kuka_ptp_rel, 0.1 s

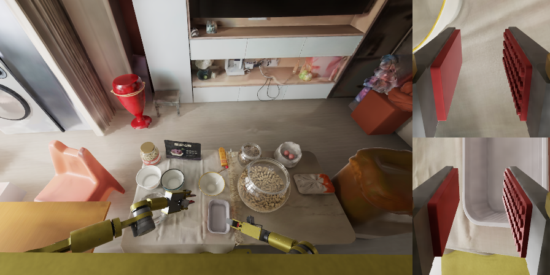R joints -122 90 -125 102 3 -33 -146, 316 -122 129, 45 56 -69, -5 -76 -65, 27. L joints -92 -85 151 -71 7 28 43, 444 73 94, 41 -49 -77, -81 20 -56, 25. Torso joints 161. Base. Camera 60 1 1022, 66 0 -75, 0 -100 0

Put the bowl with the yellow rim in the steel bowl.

L: PTP_REL {A1 -1.04, A2 -4.02, A3 -0.43, A4 3.40, A5 -0.24, A6 0.56, A7 0.73}
L: GRIP(27.3)
